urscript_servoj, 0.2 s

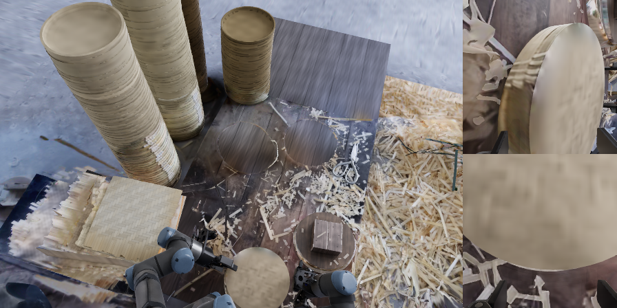R joints -62 -89 -149 -22 113 -65, 317 -112 33, -4 42 -91, 100 9 0, 88. L joints -44 -77 -147 -84 55 54, 295 143 70, 6 -76 -64, 6 -64 76, 88. Camera -38 14 1502, 50 18 -85, 35 -94 0
servoj([-1.0769, -1.5574, -2.5964, -0.3790, 1.9696, -1.1394]) # right
rq_move(0) # right
servoj([-0.7626, -1.3450, -2.5700, -1.4676, 0.9649, 0.9354]) # left
rq_move(0) # left

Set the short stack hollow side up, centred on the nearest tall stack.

servoj([-1.0597, -1.5660, -2.6012, -0.3583, 1.9646, -1.1188]) # right
servoj([-0.7784, -1.3435, -2.5819, -1.4504, 0.9546, 0.9213]) # left
